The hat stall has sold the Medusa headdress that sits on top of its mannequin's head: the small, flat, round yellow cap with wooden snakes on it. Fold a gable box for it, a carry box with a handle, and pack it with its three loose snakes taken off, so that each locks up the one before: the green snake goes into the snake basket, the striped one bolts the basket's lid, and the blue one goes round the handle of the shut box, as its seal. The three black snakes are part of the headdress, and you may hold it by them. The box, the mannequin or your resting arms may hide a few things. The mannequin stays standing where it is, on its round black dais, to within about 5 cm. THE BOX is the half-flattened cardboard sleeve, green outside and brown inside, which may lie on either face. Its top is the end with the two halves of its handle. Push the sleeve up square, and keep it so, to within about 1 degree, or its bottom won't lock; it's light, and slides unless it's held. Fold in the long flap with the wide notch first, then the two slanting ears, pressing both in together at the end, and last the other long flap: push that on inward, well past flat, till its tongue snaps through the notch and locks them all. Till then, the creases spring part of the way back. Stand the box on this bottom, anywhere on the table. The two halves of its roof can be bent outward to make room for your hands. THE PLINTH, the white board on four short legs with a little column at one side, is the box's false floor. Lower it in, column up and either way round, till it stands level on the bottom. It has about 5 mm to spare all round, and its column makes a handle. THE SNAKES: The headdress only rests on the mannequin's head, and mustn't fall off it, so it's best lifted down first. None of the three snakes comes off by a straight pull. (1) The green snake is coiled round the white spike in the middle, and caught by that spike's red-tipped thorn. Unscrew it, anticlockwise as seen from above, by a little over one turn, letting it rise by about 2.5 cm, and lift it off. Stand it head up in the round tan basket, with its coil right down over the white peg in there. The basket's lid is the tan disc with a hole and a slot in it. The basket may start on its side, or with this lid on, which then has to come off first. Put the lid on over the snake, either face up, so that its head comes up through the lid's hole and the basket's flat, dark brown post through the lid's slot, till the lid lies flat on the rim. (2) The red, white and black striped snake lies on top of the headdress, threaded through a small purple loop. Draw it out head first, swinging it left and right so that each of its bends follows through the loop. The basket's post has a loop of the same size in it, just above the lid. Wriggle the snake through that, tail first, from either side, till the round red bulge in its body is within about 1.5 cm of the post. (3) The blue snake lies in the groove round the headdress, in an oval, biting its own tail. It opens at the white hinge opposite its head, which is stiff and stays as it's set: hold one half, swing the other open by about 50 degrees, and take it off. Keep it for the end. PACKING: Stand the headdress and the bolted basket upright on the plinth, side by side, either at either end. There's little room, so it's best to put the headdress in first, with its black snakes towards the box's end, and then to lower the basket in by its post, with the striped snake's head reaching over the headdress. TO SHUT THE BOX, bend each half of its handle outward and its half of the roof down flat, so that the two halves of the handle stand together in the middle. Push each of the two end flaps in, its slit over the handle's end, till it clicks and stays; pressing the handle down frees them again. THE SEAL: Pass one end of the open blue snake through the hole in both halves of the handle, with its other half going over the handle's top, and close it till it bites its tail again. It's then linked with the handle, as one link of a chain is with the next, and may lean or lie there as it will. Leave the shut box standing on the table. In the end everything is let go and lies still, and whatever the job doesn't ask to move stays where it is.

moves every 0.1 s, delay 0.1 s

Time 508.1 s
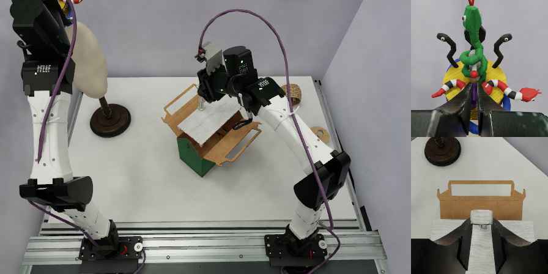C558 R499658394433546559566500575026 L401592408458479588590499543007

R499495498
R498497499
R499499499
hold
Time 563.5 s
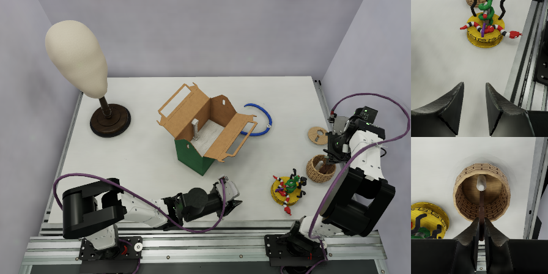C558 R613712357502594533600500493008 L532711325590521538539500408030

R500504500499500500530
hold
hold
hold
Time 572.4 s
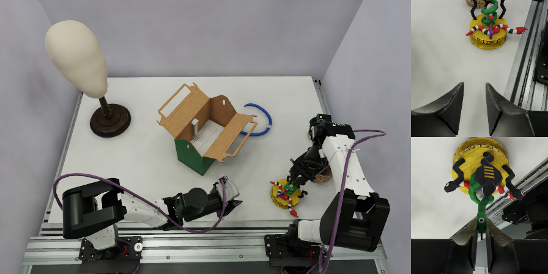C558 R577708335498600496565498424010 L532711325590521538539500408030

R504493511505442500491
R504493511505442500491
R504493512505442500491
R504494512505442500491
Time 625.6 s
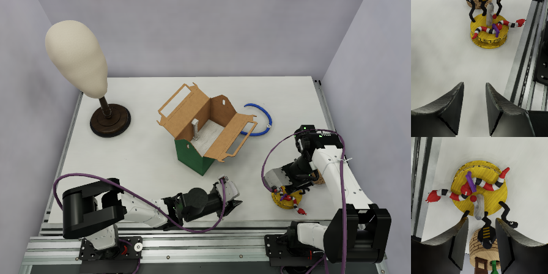C558 R575713336478597489458500591037 L532711325590521538539500408030

R505502499500498497500
R504502498500498497500
R504502498500498497500
R504502498500498497500
R505502498500498497500
R504502498500498497500
R504502498500498497500
R504502498500498497500
R505502498500498497500
R505502498500498497500
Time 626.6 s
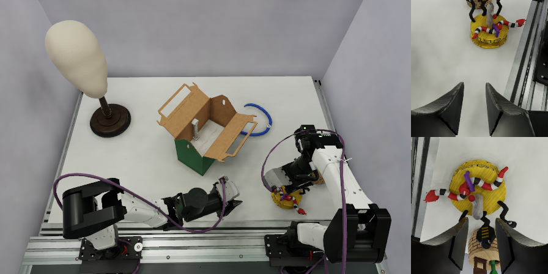C558 R575713336478597490457500591037 L532711325590521538539500408030

R504502498500498498500
R503502498500498498500
R503502498
R503502498
R503501498
R503501498
R503501498
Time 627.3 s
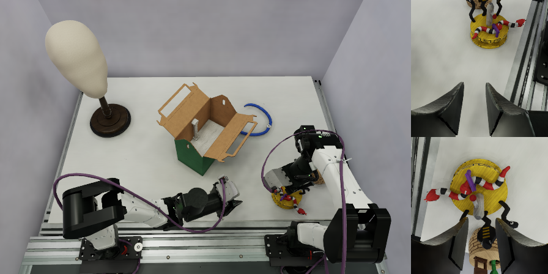C558 R576714336479597490457501590037 L532711325590521538539500408030

R502501499
R502500499
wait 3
R504506498500498498500
R505511498500498498500
R505514498
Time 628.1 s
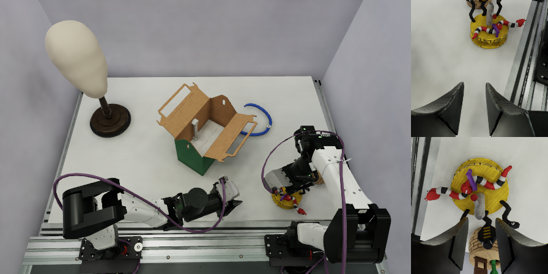C558 R576715335480597489456501590037 L532711325590521538539500408030

R504513500
R503511502
R503510503
R502510503
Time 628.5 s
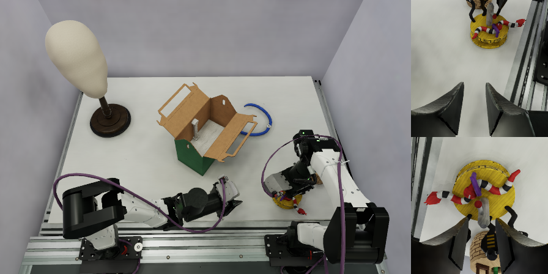C558 R577718334481598488455502589037 L532711325590521538539500408030

R502510503
R502509502
R502506501
R502504501
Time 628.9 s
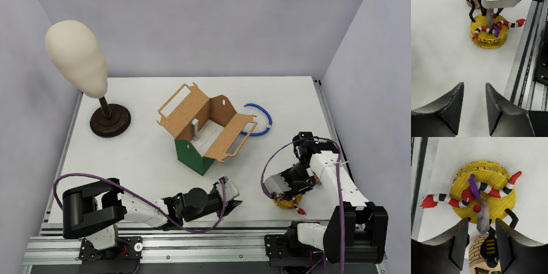C558 R577721335481598489455501589037 L532711325590522538539500408030

R501502501
R501502500
R501502499
R501502499
R501502499
R501502499
R501502499
R501502499
R501502500
hold
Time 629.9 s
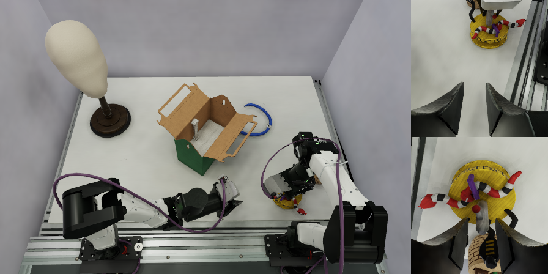C558 R577721335482598490455501589037 L532711325590522538539500408030

hold
hold
hold
R500500500500499500464
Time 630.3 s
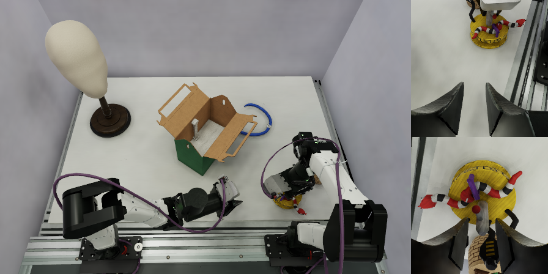C558 R577722335482598489455502589037 L532711325590522538539500408030

R500500500500499500464
R500500500500499500476
R500500499500500500485
R500500499500500500485
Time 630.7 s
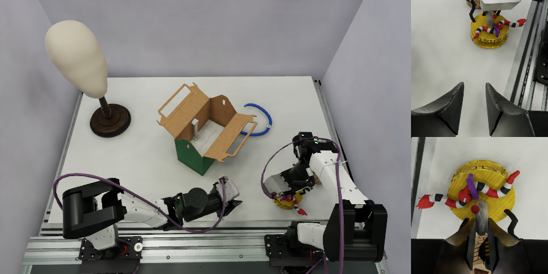C558 R577722335482598489455501589016 L532711325590522538539500408030

R500500499500500500485
R500485500500504500490
R499470501500509500490
R499456502500513500490
R498450505501519500490
R497452504501524500490
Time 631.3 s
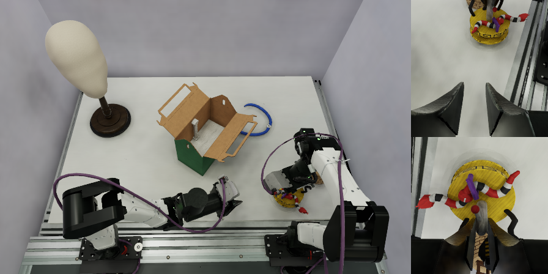C558 R578716336482598491460501591016 L532711325590522538539500408030

R496463499499527501490
R495471499498529502490
R494478500499530502490 L506495498500493499520
R493481503500530502490 L512491496500487499520
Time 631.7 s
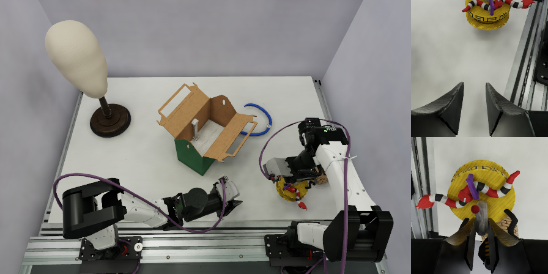C558 R579707338482598495481501598016 L532711325590521538539500408033

R492484506500531503490 L518486495501481498515
R492485508501530503490 L522484496500478498500
R491486510502530503490 L518488502500474499500
R490487511503530503490 L514492505500472500500
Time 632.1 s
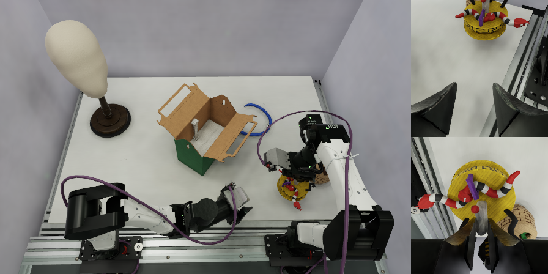C558 R579704337482598498508504600016 L538706321586517548549500413050

R490486514504530503490 L512494505500471501500
R490486516505530502490 L511494503500472501500
R491485517505530502490 L510493503500472501500
R491485518506530502490 L509493502500472501500
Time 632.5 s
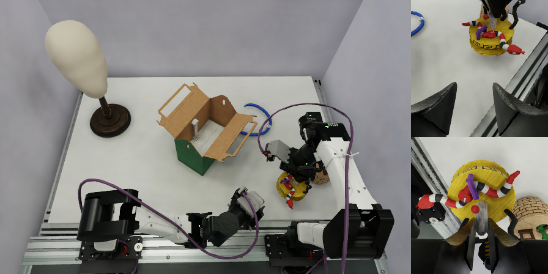C558 R578704338482598501534506594016 L545701319574515566567499426050

R493485518506530501490 L509494501500472502500
R493486518506530501490 L508495500500472502500
R493486518506530500490 L506504510501478503500
R493486519506530500490 L503513520501485504500
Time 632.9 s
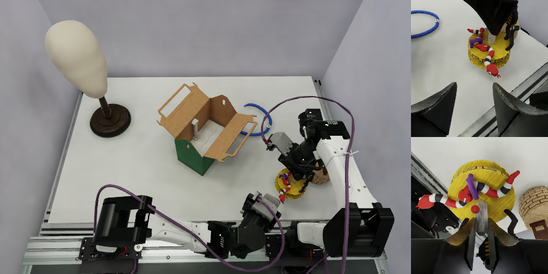C558 R577702339483598505558506581016 L552696318558513581581495442050

R494487519506528500490 L501521528501490506500
R495488519506525500490 L502521529501494505500
R495489518507522500490 L505513528500495503500
R495489516507515500490 L505507518500497502500
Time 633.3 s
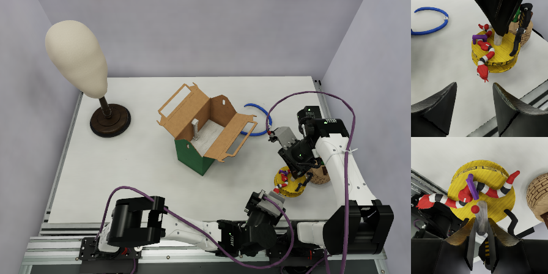C558 R577702340486599508576505565016 L553701324550514585586498450050

R495489515507510501490 L508503512
R495489514507505501490 L508503510
R495489514507503501490 L507506511
R496489514507502501490 L507507513
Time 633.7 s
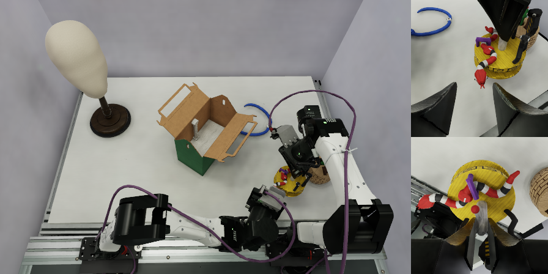C558 R576702341487599509581505558016 L554702327548514586587498452050

R496489514507502500490 L507506513
R496489514507502500490 L508504512
R496489514507502500490 L507504511
R496489514507501501490 L506503508
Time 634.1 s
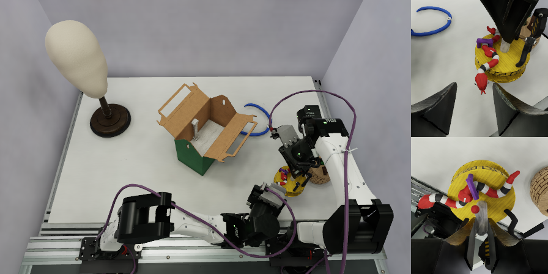C558 R577702341488599509582505557016 L555703330548514587588498452050

R495489514507501501490 L504502506
R495489514507501501490 L504501505
R495489514507501501490 L503501504
R495489514507501501490 L503501504
R496489514507501501490 L503501505
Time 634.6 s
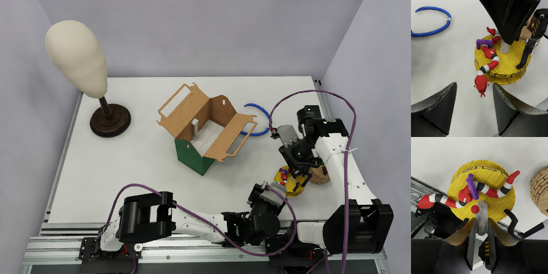C558 R577702341488599510582505557016 L556704330548514586588498452050

R496490513507501501490 L503501505
R497493509505500500490 L503501505
R497496505 L503501505
R497496504 L503501505
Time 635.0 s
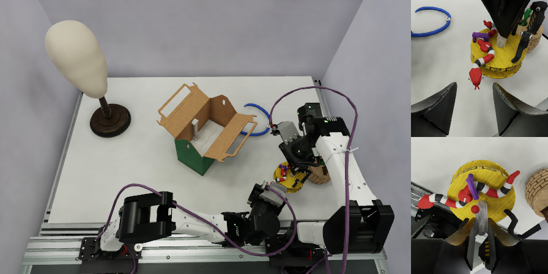C558 R576700343488598514583503556016 L556703330548514586587498452050

R498496504 L502502504
R499496504 L500502503
R499496504 L499502501
R499496504
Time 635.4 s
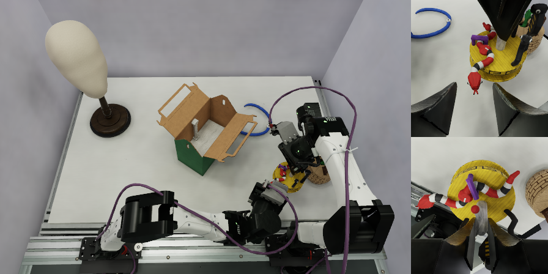C558 R576700343487598514582503557016 L557704332548514587588499452050

R499496504
R499496504
R500497504
R500498502
hold
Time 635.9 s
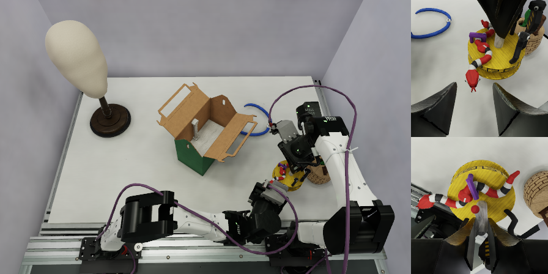C558 R575700344488598515582502557016 L557704331548514587588499452050

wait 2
R500497495
R499496491
R498494488
R498496488
R498498487
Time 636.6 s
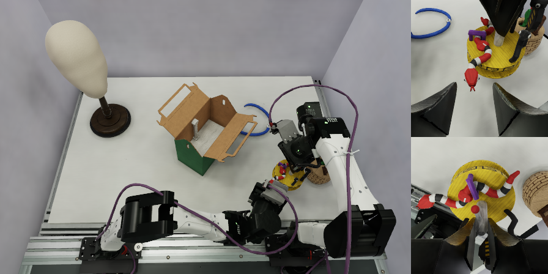C558 R575698344488598518582500557016 L557704331548514587588499452050

R498501486497500500490
R497501485496500500490
R496501483497500500490
R497502483496500500490
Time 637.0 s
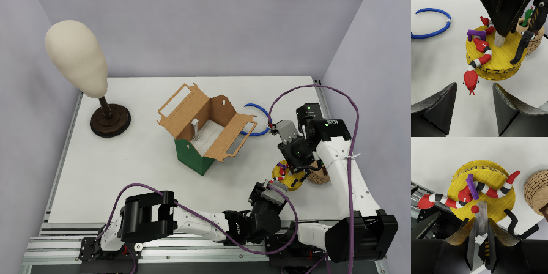C558 R574697342487597519582500557016 L557704331548514587588499452050

R498503486496500500490
R500505487496501500490
R501507489495501500490
R501507490496500500490
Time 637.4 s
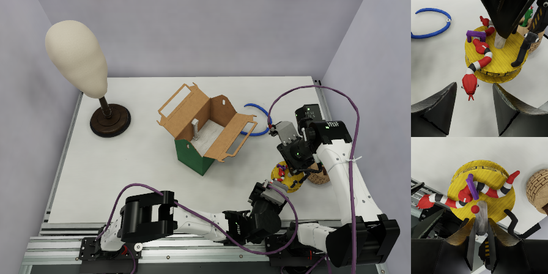C558 R573696341487597519582500557016 L557704332548514587588499452050

R501507490496500499490
R501507490496500499490
R501507490496500499490
R501507490495500500490
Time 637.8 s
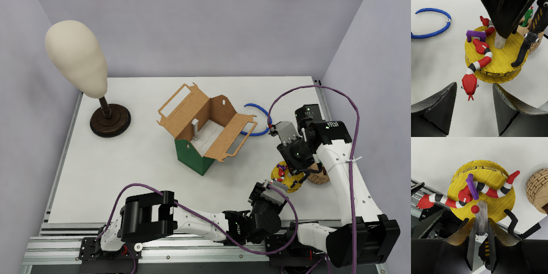C558 R573696341487597519582499557016 L557704332548514587588499452050

R501507490495500500490
R501507491496500500490
R501507491496500500490
R501506492496500500490
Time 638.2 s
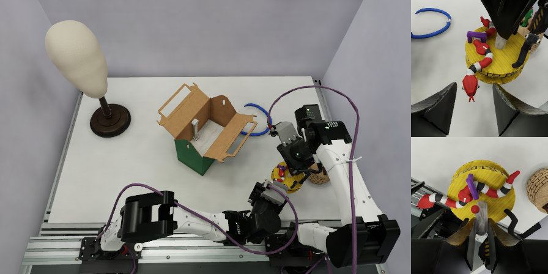C558 R573696340488597519582500557016 L557704332548514587588499452050

R501506492496500500490
R501506492496500500490
R501506492496500500490
R501506492496500500490
R501506493497500500490
R501504495
R500502497
R500500499
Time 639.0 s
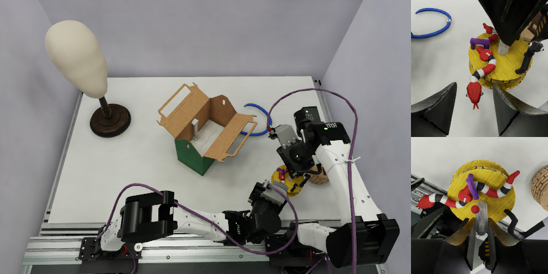C558 R573697338488598516582501557016 L557704332548514587588499452050

hold
hold
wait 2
L501500499500500500495
L500500500500500500495
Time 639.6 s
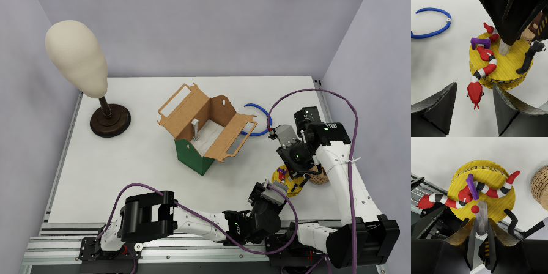C558 R573697338488598516582501557016 L557704332548515587588499452049

L500500500500500500495
L501500500500500500493
L501500500500500500495
L501500500500500500493
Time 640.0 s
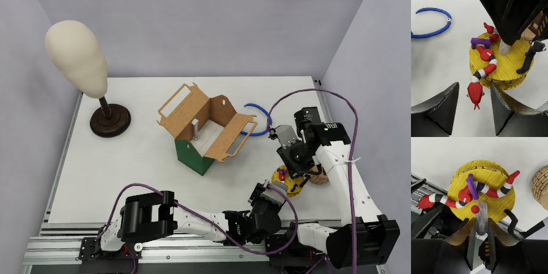C558 R573697338488598516582501557016 L557704332548515587588499452042

L501500500500500500493
L501499500500500499495
L501499500500500499493
L501499500500500499493
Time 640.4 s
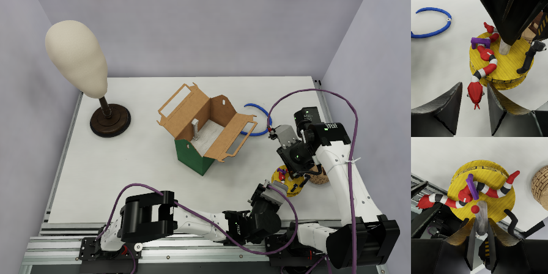C558 R573697338488598516582501557016 L557704332548515587588500452034

L501499500500500499495
L501499500500500499493
L501499500500500499493
L501499500500500499493
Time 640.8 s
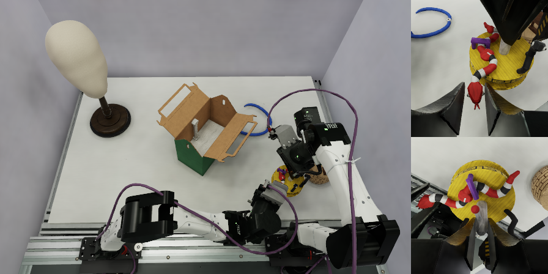C558 R573697338488598516582501557016 L557704332548515587588500452025

L501499500500500499493
L501499500500500500493
L501499500500500499495
L501499500500500499495
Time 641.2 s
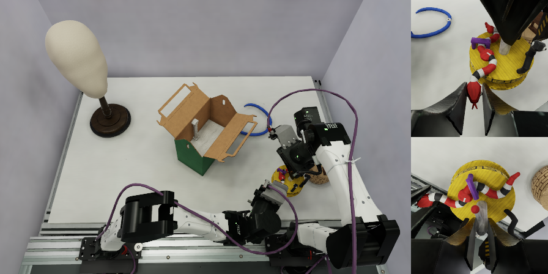C558 R573697338488598516582501557016 L557704332548515587588500452021

L501499500500500499506
hold
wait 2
R500500499500507500490
R500501497501514500490
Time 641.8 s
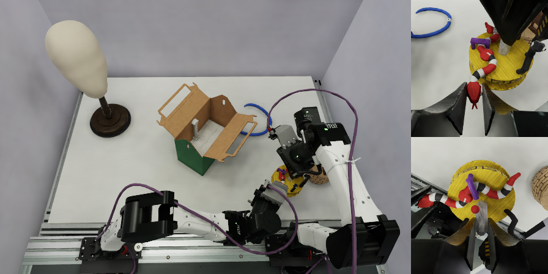C558 R573697338487598516582501557016 L557704332548515587588499452021

R500501495501521500490
R501501495502525500490
R501501495501527499490
R501501496500527499490
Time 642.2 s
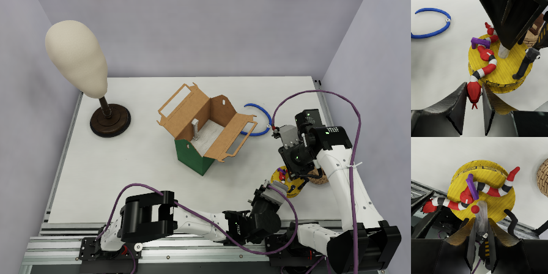C558 R573698337489597520590501543016 L557704331548514586587499451021

R501501496499527499490
R501501497499527499490
R505501497499525498490
R508501497499523498490
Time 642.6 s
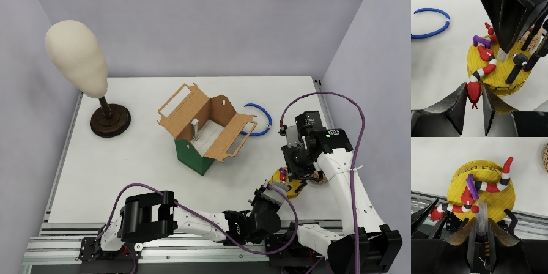C558 R572698336493597521598503520016 L557704331549514586587499451021

R511501497499517498490
R513501498499513498490
R513501499499509498490
R513501499499504497490
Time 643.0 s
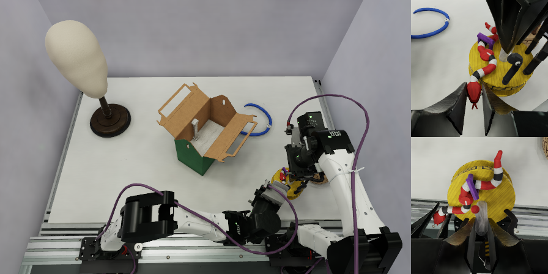C558 R573698335496598522600503506016 L557704331549515586587499451021

R513501500499500497490
R513501500499498497490
R514501501500496497490
R514501502500493497490
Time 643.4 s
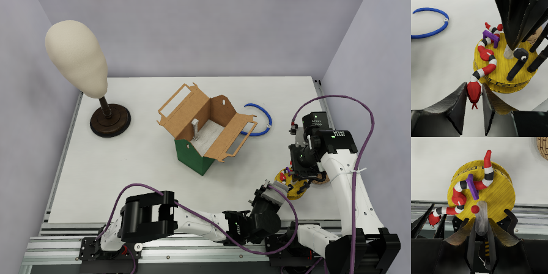C558 R576698335497598522600503504016 L557704331549515586587499450021

R512501502500493497490
R509501502500494498490
R506501502499496498490
R505501502499498498490
